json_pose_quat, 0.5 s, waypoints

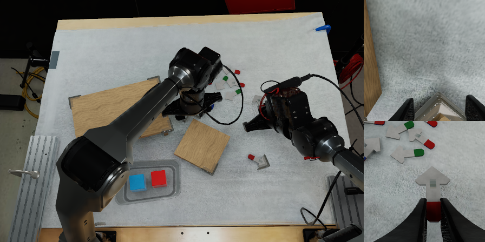R 336 -155 88, 61 15 -78, 35 -93 10, 12. L 333 37 61, -1 1 -100, 28 -96 -1, 44. Camera 18 48 837, 36 2 -93, -1 -100 -2
{"right": {"position": [0.336, -0.155, 0.088], "rotation": [0.013, -0.925, -0.186, -0.331], "gripper": 0.012}, "left": {"position": [0.333, 0.037, 0.061], "rotation": [0.005, -0.990, -0.141, 0.005], "gripper": 0.044}}

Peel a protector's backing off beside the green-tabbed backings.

{"right": {"position": [0.405, -0.150, 0.072], "rotation": [0.023, -0.953, -0.146, -0.263], "gripper": 0.000}, "left": {"position": [0.328, 0.033, 0.062], "rotation": [-0.006, -0.989, -0.147, 0.000], "gripper": 0.001}}
